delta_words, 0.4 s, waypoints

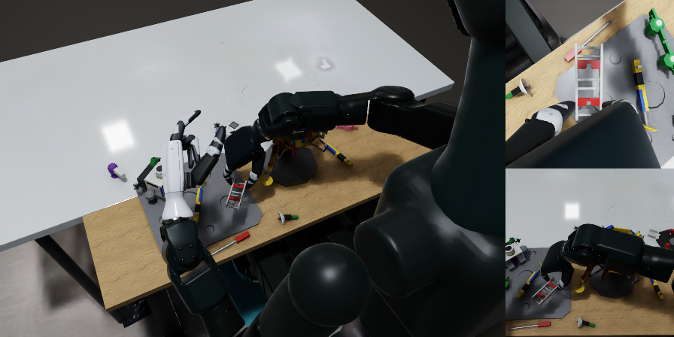R -32 806 599, -12 94 -32, -98 -6 19, 31, tips -30 55 215, -22 102 208, -28 67 143, -46 80 131, -69 89 130. L -77 528 539, 55 -54 64, -83 -23 51, 45, tips 5 59 219, 0 123 214, 16 73 153, 34 84 140, 58 94 142. Camera 901, 0 78 63, 100 0 0

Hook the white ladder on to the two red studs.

R right 24 up 101 away 21 tipnear 15 cw 5 tipleft 7 close 31i500500500 L left 31 down 3 away 18 tipnear 3 ccw 2 tipright 14 open 7t500501500i500500500
